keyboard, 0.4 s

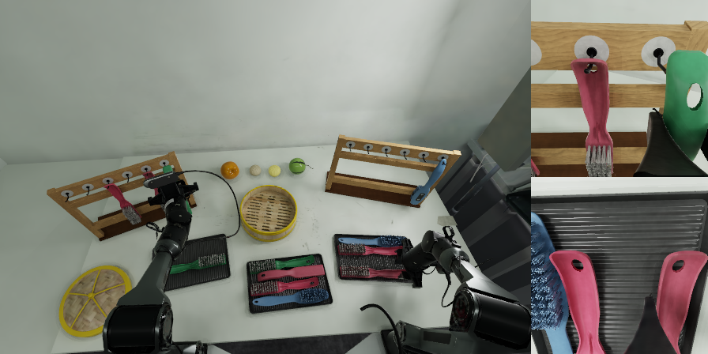R 422 872 296, -5 100 5, -7 4 -100, 41. L -312 664 510, -36 31 88, 93 0 38, 28. Camera 926, -2 79 62, 100 2 0

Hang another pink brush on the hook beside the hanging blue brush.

R> d1 f10 w1 L> a8 r2 w5 x16
